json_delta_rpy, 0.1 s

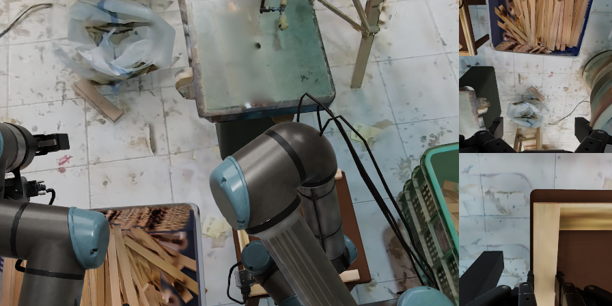R 212 -103 -254, -1 -26 -97, 100 -2 0, 27. L 366 367 411, 47 0 -88, 0 100 0, 87. Camera -167 101 1347, 44 -7 -89, -16 -99 0

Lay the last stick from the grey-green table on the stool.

{"right": {"position": {"x": 0.3, "y": 0.1, "z": 0.0}, "grip": 0.17}}
